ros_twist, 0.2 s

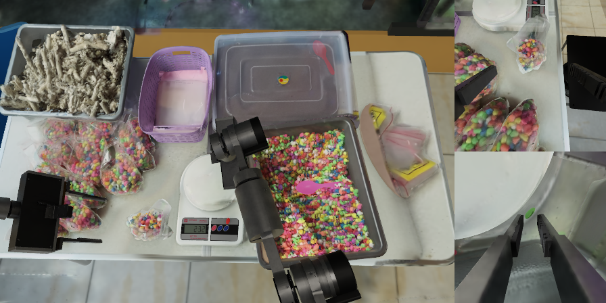R 580 -116 16, 27 -4 -96, 95 18 26, 17. L 378 191 113, 7 -65 -76, -99 -11 0, 91. Camera 239 -195 964, 35 11 -93, 8 -99 -8

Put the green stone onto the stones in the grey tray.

right_twist: {linear: {x: 0.001, y: 0.001, z: -0.006}, angular: {x: 0.00, y: 0.00, z: 0.00}}
right_gripper: {position: 0.015}
left_twist: {linear: {x: 0.000, y: 0.000, z: 0.000}, angular: {x: 0.00, y: 0.00, z: 0.00}}
left_gripper: {position: 0.092}
